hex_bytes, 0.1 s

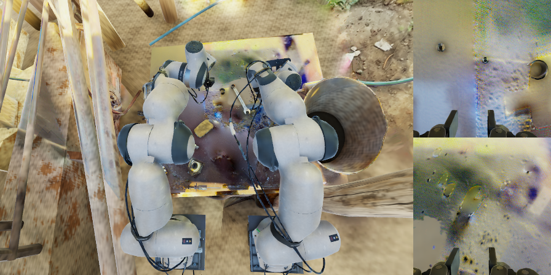R 278 1023 703, -6 79 61, 99 -1 11, 35. L -78 1022 650, 2 100 10, 100 -2 0, 35. Camera 1150, -5 94 34, 100 6 0

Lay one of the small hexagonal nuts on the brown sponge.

8008008008008008009BE86B82E89F7FC7D68079B8
